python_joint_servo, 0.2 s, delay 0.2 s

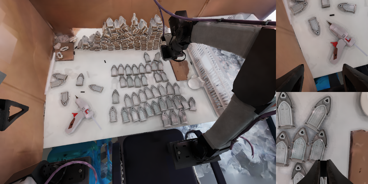R joints 6 115 85 -39 3 1, 457 -242 88, 36 -1 -93, 6 -100 3, 8. L joints 16 57 66 -77 12 28, 197 300 243, 40 -10 -91, -25 -97 0, 50. Camera 72 -1 548, 40 -12 -91, -15 -99 6
right.servo_j([0.097, 2.005, 1.477, -0.680, 0.045, 0.026])
right.gripper.move(0.008)
left.servo_j([0.272, 0.987, 1.145, -1.351, 0.208, 0.483])
left.gripper.move(0.050)

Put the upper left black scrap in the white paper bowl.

right.servo_j([-0.056, 2.004, 1.522, -0.669, 0.003, -0.015])
right.gripper.move(0.003)
